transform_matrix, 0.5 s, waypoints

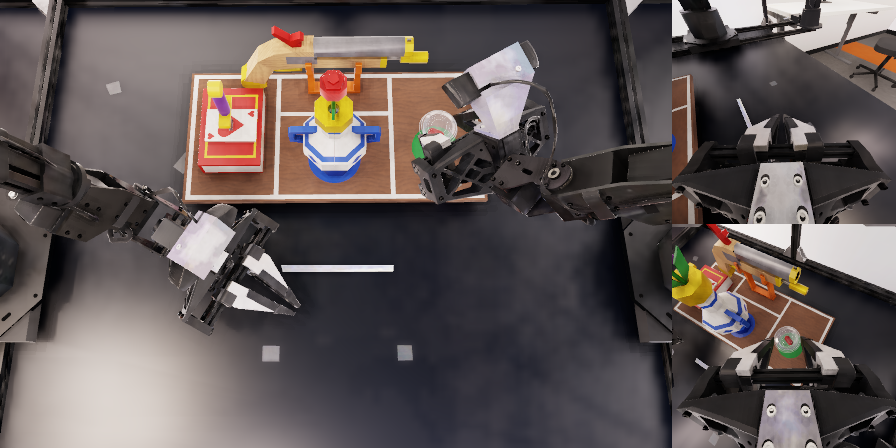R 156 -128 98, 61 38 -69, 51 -86 -3, 46. L -49 60 44, -46 -78 -42, -87 50 1, 6. Camera -131 -2 693, 27 1 -96, 0 -100 -1
right matrix: 0.607 0.510 0.609 0.156 0.339 -0.860 0.382 -0.128 0.719 -0.026 -0.695 0.098; gripper: 0.046
left matrix: -0.202 -0.867 -0.455 -0.049 -0.370 0.498 -0.784 0.060 0.907 0.010 -0.422 0.044; gripper: 0.006

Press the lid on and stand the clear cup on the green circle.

right matrix: 0.599 0.521 0.608 0.158 0.364 -0.853 0.374 -0.132 0.713 -0.003 -0.701 0.076; gripper: 0.042
left gripper: 0.005
